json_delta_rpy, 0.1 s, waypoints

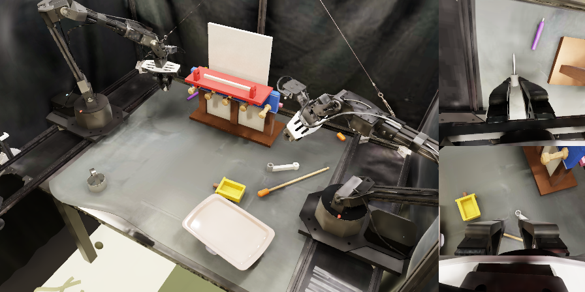R 65 -266 214, 18 54 -82, 96 -29 2, 18. L 245 308 84, 18 -3 -98, 17 -98 6, 13. Camera -682 -461 855, 64 36 -68, 49 -87 0

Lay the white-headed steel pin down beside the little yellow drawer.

{"right": {"position": {"x": 0.3, "y": 0.4, "z": -0.5}, "rotation": {"roll": -0.1, "pitch": -0.2, "yaw": 0.3}, "grip": 0.32}, "left": {"position": {"x": -84.6, "y": -24.9, "z": 26.7}, "rotation": {"roll": -1.6, "pitch": -5.7, "yaw": -34.5}, "grip": 0.00}}
